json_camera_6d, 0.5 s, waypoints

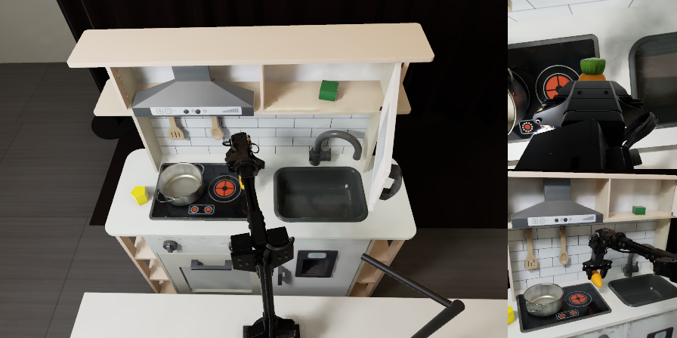R -20 2 951, 7 39 92, 99 10 -12, 36. Camera 831, -4 -62 -79
{"arm": {"position": [-0.020, 0.002, 0.951], "rotation": [0.133, -0.917, 0.377, 0.989, 0.096, -0.115], "gripper": 0.036}}

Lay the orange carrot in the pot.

{"arm": {"position": [-0.187, -0.006, 0.938], "rotation": [0.094, -0.925, 0.368, 0.994, 0.069, -0.080], "gripper": 0.023}}
